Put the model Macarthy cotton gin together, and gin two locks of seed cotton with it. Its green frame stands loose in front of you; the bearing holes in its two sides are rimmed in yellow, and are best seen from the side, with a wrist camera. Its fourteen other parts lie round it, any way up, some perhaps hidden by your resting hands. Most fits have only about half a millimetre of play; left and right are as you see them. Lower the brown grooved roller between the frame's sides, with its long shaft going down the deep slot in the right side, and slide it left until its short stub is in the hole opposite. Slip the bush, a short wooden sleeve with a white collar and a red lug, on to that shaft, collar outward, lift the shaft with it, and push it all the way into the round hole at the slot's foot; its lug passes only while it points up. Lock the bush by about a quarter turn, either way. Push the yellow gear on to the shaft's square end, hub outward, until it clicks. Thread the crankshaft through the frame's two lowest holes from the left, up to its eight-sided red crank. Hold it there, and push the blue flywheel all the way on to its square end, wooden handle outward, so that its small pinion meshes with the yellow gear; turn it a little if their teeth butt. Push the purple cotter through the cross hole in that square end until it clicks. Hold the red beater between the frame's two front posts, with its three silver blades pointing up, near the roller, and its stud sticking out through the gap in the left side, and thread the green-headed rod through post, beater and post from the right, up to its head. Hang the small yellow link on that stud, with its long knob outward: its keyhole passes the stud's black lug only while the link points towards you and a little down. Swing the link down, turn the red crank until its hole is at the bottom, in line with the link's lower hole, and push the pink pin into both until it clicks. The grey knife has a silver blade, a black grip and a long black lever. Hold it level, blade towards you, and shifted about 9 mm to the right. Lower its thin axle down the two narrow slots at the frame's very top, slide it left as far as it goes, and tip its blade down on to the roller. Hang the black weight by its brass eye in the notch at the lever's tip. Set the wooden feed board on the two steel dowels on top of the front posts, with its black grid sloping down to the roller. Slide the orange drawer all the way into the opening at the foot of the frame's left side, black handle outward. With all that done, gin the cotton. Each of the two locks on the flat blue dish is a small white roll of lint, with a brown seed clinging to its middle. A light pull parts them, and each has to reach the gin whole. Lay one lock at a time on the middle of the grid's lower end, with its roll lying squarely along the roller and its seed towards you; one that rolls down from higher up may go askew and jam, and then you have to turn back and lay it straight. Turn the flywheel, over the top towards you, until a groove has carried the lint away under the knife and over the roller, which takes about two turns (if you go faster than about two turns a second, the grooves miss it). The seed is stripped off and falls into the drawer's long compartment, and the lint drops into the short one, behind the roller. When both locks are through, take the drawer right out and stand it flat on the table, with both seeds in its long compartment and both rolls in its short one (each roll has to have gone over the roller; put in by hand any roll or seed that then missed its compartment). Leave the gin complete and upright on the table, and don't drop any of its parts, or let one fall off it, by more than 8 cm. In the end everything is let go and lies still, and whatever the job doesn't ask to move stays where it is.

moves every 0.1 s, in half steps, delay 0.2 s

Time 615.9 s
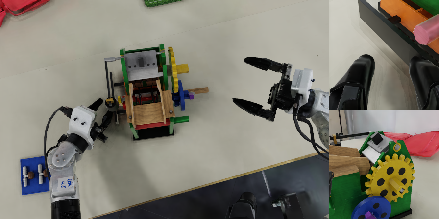C576 R531658308405490528529501596081e586643256 L462705308544534583589499454025e453679226

L512496503
L510496503
L510496501
L510496501
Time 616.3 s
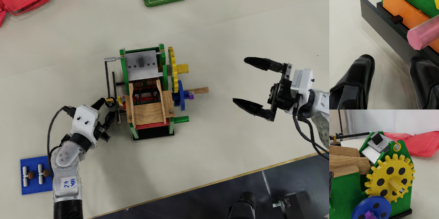C576 R531658308405490528529501596081e586643256 L463705309542534584590500456025e453679226

L508496500
L508496500
L508496500
L508496500
L508496500
L508498500
L508498500
L506498500
L506498500
L504498499
L504498499
L504498499
L504498499
L506498500
L506498500
L504498499
L504498499
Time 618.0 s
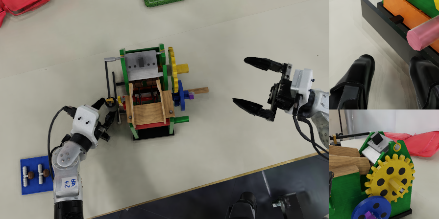C576 R531658308405490528529501596081e586643256 L463705309541535584590501456025e453679225

L486498477
L465500455501506502500
L465498463
L455490475501506513500
L453488474500514523500
L451490469498522530525
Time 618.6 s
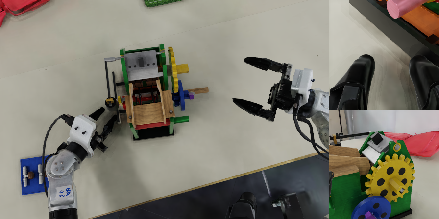C576 R531658308405490528529501596081e586643256 L462706302548535581586501449025e451679222

L458492473496526534525
L456496473494526536514
L456496473492524535500
L452496470490522537500
